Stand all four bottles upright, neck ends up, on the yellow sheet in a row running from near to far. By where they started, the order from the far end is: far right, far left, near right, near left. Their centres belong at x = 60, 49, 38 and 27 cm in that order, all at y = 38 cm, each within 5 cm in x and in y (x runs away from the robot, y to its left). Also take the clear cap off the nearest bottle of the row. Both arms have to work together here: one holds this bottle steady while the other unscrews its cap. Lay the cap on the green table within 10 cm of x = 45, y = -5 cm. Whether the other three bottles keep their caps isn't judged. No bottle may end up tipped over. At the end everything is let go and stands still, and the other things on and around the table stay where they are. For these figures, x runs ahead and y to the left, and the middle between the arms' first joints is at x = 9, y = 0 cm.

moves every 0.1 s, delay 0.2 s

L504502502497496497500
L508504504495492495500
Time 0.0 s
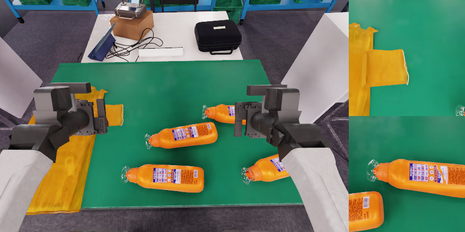C555 R559632334503568573600497498074 L435628334503564577600503494074

L512508506492487492500
L514514506489484491500
L515516507487480489500
L516515509488477489500
L518515510489475489500
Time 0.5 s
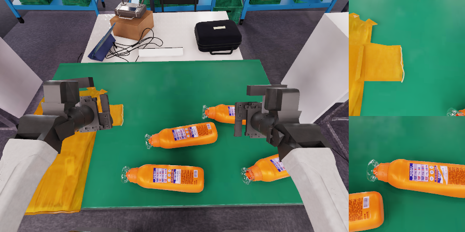C555 R559632334503568573600497498074 L440629337499572570599493508074

L519516510489475490500
L520516510489474490500
L520516510489474490500
L521517510490473490500
L522517510490473490500
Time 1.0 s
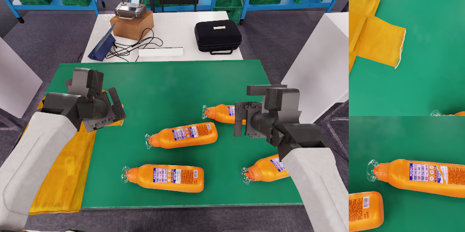C555 R559632334503568573600497498074 L449633340491582556592485537074

L523518510490473490500
L524518511490474490500
L525519510491474490500
L525519509491474490500
L526520508490474491500
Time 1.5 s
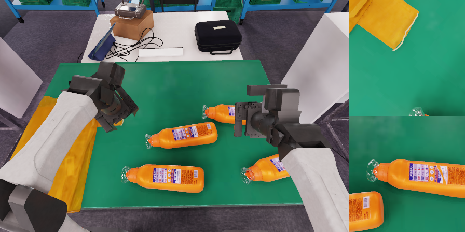C555 R559632334503568573600497498074 L458638344487590541574481564074

L527521509489474491500
L529523509489474490500
L530524508489474490500
L530523506489474489500
L532522505489475489500
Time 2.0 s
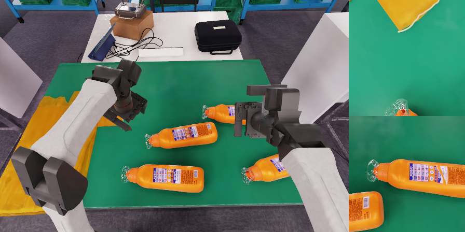C555 R559632334503568573600497498074 L465643347485595527552485584074

L531522504489475488500
L531521503489475488500
L528521501488475488500
L526520500488476489500
L520517499490482492500
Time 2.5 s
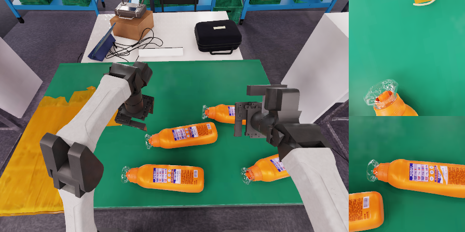C555 R559632334503568573600497498074 L475648350491599514523489597074

L515518496492487494500
L511519494493491496500
L508522490491493497500
L506524488491494498500
L505524488491495499500
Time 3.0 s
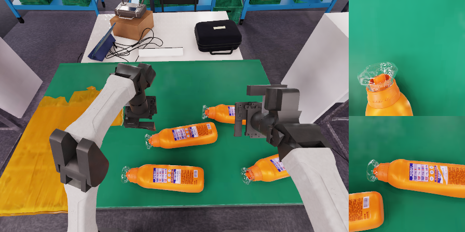C555 R559632334503568573600497498074 L479651352498600508505492600074

L505524488491495499500
L505523488491495499500
L504521488492497499500
L503519489493498500500
L503516490494499500500
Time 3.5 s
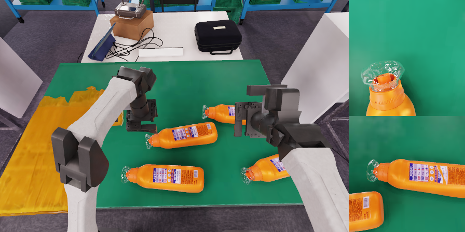C555 R559632334503568573600497498074 L480654351499600504500496600074

L503515490494499500500
L502514490494499500500
L502514490494499500500
L502514490494500500500
L502514490494500501500
L502514490494500501500
L502514491494500501500
L502514491494500501500
L502514491494500501500
L502514491494500501500
L502514491494500501500
L502514491495500501500
L501513493495499500500
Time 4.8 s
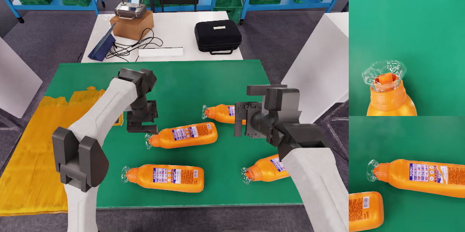C555 R559632334503568573600497498074 L480655350500600504500496600074

L500509495496499500500
L500505497
L499505497
L499505498
L499505497
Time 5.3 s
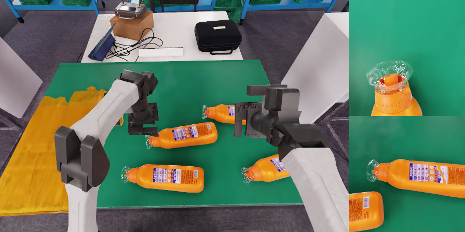C555 R559632334503568573600497498074 L481657349500600500499500600074

L499505497
L499505497
L499505497
L499505498
L499504498
L499503499
L499503498
L497511495496500504500
L495518492492500507500
L494528490491500508500
L494529494495501507500
L493523496498501506500
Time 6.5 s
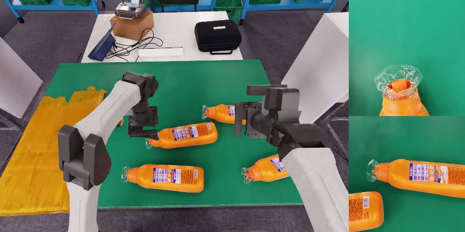C555 R559632334503568573600497498074 L480664345496599490499510600074

L492521497499500505500
L493519498500500504500
L494517499500500504500
L494513499501500503500
L495511501501500503500
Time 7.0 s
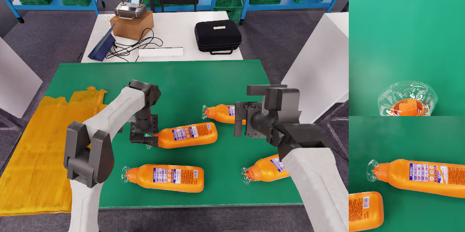C555 R559632334503568573600497498074 L479671343493599487499513599074

L494511499501500503500
L495509500502501503500
L495508500
L496503502
L498501504501501502500
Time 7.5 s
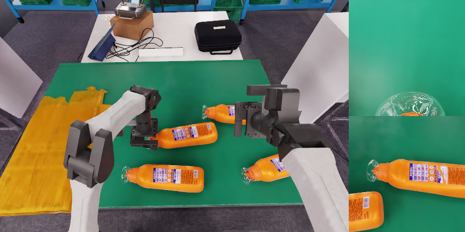C555 R559632334503568573600497498074 L478676342492599486499514599074

L498501504
L499500505
L499499506503501502500
L499498506503501501500
L499498506503500501500
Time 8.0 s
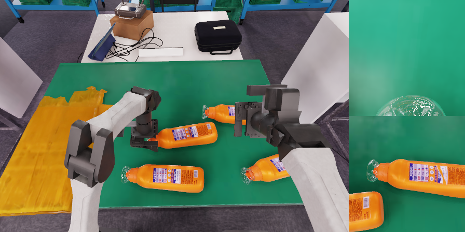C555 R559632334503568573600497498074 L478676342492599486499514599074

L498498506503500501500
L498498505
L498498505
L498498505
L498498505
L498498505
L498498505
L498498505
L498498505
L498498504
L499497504
L500497503
L500497503
L500497502
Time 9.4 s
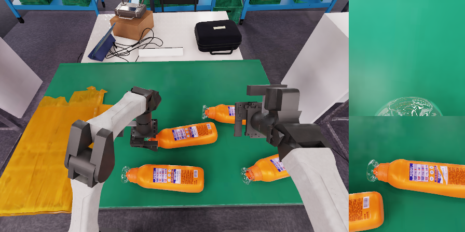C555 R559632334503568573600497498074 L478676342490599487499513599074

L500497502
L500497502
L500497502
L500497502
L500497502
L501497502
L500498501500500500460
L500500500500500500460
L500499501500500500460
L501500500500500500460
L501500499500500499460
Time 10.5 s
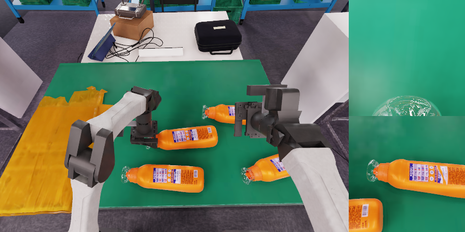C555 R559632334503568573600497498074 L477676343490599487499513599050

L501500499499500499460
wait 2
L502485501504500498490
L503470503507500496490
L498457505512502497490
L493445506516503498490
